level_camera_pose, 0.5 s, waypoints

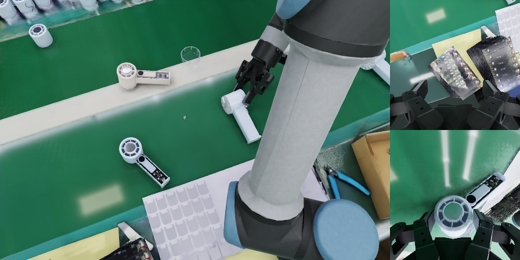R 133 730 438, -48 59 -65, 33 -57 -75, 57. L -299 456 -38, 2 100 0, 100 -2 3, 85. Camera 767, 0 91 41, 100 0 0
R533682359452559435533443425057 L425614240502600500600498503085

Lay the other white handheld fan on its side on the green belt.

R527670361456563436532444423068
